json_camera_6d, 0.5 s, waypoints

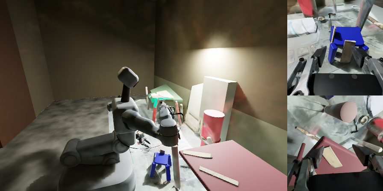R 288 381 1087, 43 88 20, 47 -41 78, 71. L 60 532 1406, 81 58 -6, -24 24 -94, 61. Camera 1161, 0 -96 -29
{"right": {"position": [0.288, 0.381, 1.087], "rotation": [-0.770, 0.243, 0.590, 0.469, -0.412, 0.781], "gripper": 0.071}, "left": {"position": [0.060, 0.532, 1.406], "rotation": [0.531, -0.779, -0.332, -0.240, 0.237, -0.941], "gripper": 0.061}}

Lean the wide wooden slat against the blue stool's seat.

{"right": {"position": [0.327, 0.415, 1.029], "rotation": [-0.757, 0.549, 0.355, 0.238, -0.275, 0.931], "gripper": 0.070}, "left": {"position": [0.060, 0.532, 1.406], "rotation": [0.531, -0.780, -0.331, -0.240, 0.237, -0.941], "gripper": 0.062}}
